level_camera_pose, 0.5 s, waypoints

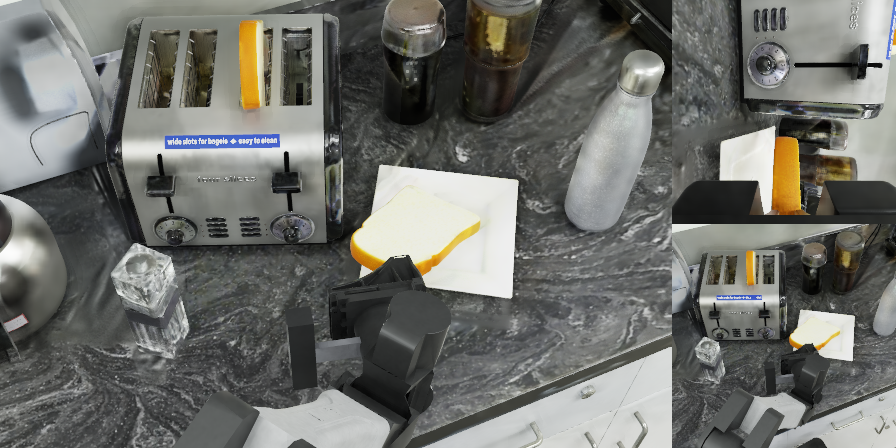R 65 811 565, -17 25 95, -2 -97 25, 10. Camera 905, -1 79 61, 100 1 0
R516703391483525595498403525010

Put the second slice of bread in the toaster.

R508677386482508598560422517009
